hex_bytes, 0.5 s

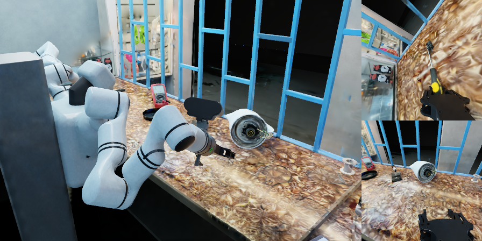R 119 418 745, 39 57 72, 88 0 -47, 62. L -557 525 1733, 17 57 81, 25 77 -59, 29. Camera 559, 0 39 92, 100 0 0

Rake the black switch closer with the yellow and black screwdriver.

8008008008008008000009189886A25E2A248ADFFF
